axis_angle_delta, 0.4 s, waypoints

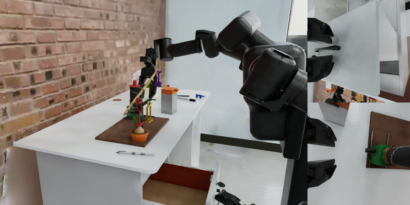R 575 -312 79, -4 40 -92, 100 9 0, 31. L 109 139 -179, 86 -49 -13, 12 -6 99, 29. Camera 55 958 423, 34 -90 -27, -94 -35 0

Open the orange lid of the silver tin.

right position: -3.9 -8.2 3.0; rotation: 0.13 -0.90 0.42 24.0; gripper: 3.2
left position: -0.2 0.1 -0.2; rotation: 0.99 0.13 -0.10 1.0; gripper: 3.0
